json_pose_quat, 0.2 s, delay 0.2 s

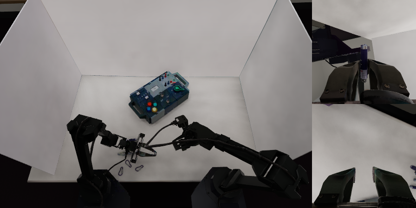R 168 -135 184, 1 0 -100, -33 94 0, 29. L 155 28 117, -25 -91 -32, 93 -31 17, 12. Camera -127 5 1078, 51 0 -86, -3 -100 -2
{"right": {"position": [0.168, -0.135, 0.184], "rotation": [0.003, -0.168, 0.986, -0.001], "gripper": 0.029}, "left": {"position": [0.155, 0.028, 0.117], "rotation": [0.393, 0.688, 0.435, -0.429], "gripper": 0.012}}

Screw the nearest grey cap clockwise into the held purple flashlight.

{"right": {"position": [0.184, -0.205, 0.166], "rotation": [0.000, -0.121, 0.993, -0.003], "gripper": 0.030}, "left": {"position": [0.173, 0.040, 0.111], "rotation": [0.404, 0.755, 0.347, -0.382], "gripper": 0.000}}
